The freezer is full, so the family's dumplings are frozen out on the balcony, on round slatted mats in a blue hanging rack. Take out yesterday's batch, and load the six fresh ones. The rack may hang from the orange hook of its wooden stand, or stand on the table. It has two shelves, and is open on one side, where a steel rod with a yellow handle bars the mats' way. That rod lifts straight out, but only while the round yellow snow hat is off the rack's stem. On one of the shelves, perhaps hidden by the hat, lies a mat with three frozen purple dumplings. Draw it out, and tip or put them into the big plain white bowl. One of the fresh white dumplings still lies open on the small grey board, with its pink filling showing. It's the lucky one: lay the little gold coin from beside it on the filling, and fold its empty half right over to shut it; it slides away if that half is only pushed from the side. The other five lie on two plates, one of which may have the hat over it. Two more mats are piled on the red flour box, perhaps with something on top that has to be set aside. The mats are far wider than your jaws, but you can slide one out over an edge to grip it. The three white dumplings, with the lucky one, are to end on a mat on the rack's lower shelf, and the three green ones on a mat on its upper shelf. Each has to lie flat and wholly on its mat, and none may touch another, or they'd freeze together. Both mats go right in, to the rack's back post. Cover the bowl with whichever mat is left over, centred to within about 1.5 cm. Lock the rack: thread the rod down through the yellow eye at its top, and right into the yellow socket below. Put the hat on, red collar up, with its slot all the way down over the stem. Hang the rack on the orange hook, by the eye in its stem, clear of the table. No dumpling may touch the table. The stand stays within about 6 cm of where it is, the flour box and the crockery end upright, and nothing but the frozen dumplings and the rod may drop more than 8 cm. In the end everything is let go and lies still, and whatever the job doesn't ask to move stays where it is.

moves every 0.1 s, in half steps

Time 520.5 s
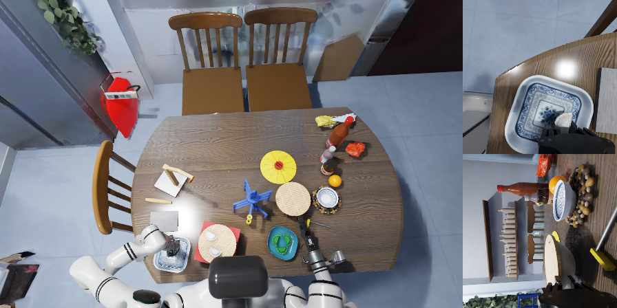C566 R570811309475511596503599490018e581752218 L429819280500600500486500599030e388727250

L497458503
L496470501
L498484501
L498494501
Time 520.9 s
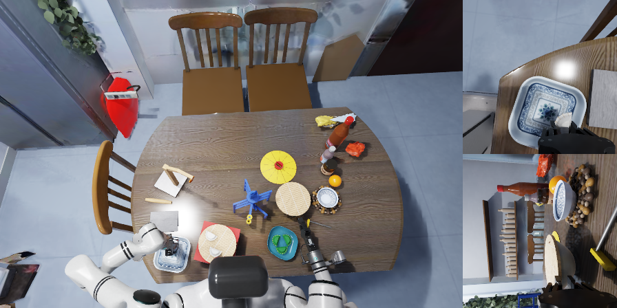C566 R570811309475511596503599490018e581752218 L429814281500600500486500599030e387724251

hold
hold
R497478499500500500506 L516486510500506500490
R494458496500498500506 L533472517500510500490
R482464476500494500500 L550462526501516497490
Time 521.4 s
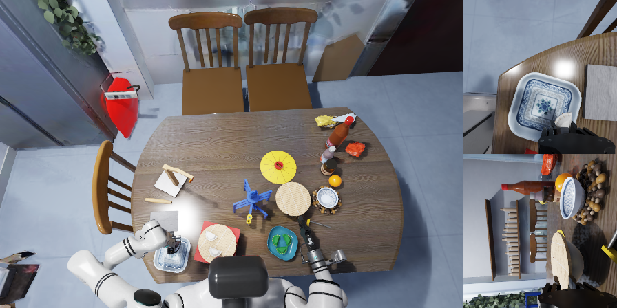C566 R569806310474510596502600490023e583750212 L431811282499600500489500599030e388724255

R467476464500490500500 L557458526499518498490
R456478462500488500500 L557456528500518500490
R476486476500494500500 L535474516502512499490
R470498474500492500500 L535474516502512499490
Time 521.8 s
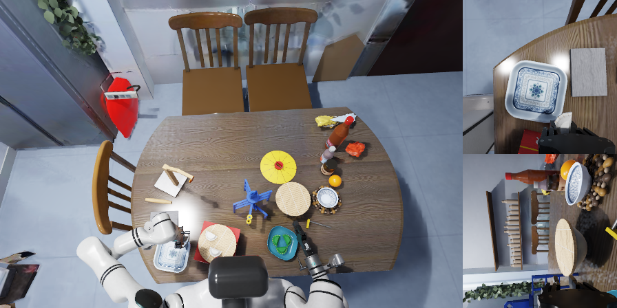C566 R561802303468509594502600491023e584746206 L442803287500600500501500600030e394721266

R453500465502488499500 L544464519500514500490
R444502457503486501500 L558458530499518498490
R465502471501492502500 L537474517500512500490
R464500472501492502500 L540474514500512500490
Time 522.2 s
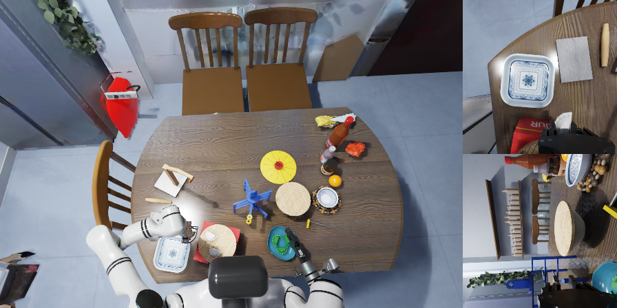C566 R552802296460508591502600493023e583746204 L450796291500600500511500599030e402719274

R450498464503488501500 L551466515500518500490
R442500458503486501500 L562460524502520499490
R466500473503492501500 L540474512500512500490
R464500472503490501500 L543486503499516498490
